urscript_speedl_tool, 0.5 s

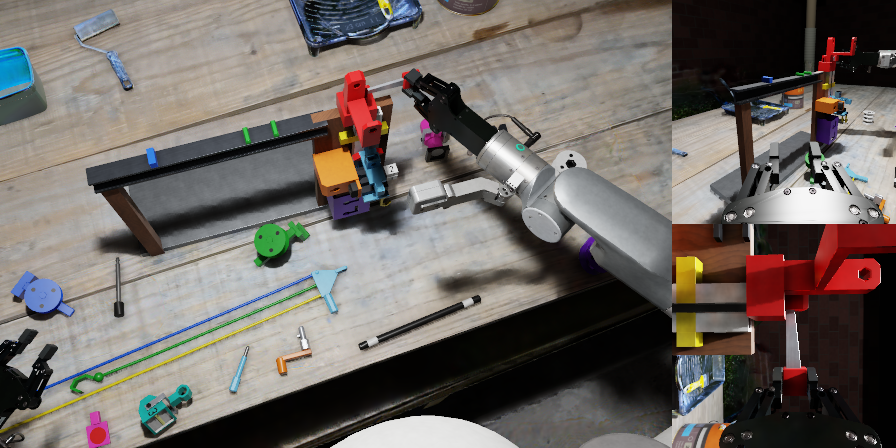R 109 725 513, -70 -1 71, 1 -100 0, 21. L -377 782 161, 55 -17 82, 83 0 -56, 27. Camera 1067, 0 92 39, 100 0 0

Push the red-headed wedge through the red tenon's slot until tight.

speedl(in_tool([0.020, -0.001, 0.011, 0.00, 0.00, 0.00]), a=5) # right
rq_move(255) # right
speedl(in_tool([0.000, 0.000, 0.000, 0.00, 0.00, 0.00]), a=5) # left
rq_move(157) # left
